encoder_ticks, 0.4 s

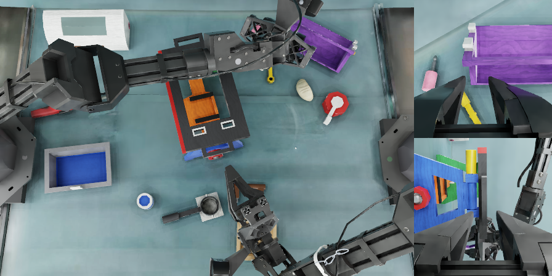R joints 35 36 18 -85 94 53, -51 -41 122, 87 50 1, 0 -1 100, 24. L joints 15 57 -47 38 49 -61, 277 -168 64, 61 -37 -70, -51 -86 1, 25. Camera -155 2 783, 26 0 -97, 1 -100 0
2447,2457,2256,1083,3115,2651,24,2215,2697,1516,2484,2610,1349,25

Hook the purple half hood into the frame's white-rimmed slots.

2447,2457,2256,1083,3115,2651,25,2232,2745,1436,2460,2622,1386,26
